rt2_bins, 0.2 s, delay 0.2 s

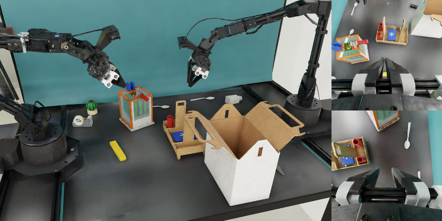R 176 -68 164, 8 43 -90, 99 -17 1, 28. L 22 204 253, 11 -70 -71, -99 -15 0, 0. Camera -811 277 627, 84 -21 -49, -24 -97 0

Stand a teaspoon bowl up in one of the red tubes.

0 143 139 114 127 129 127 131 128 128 128 128 128 128 255
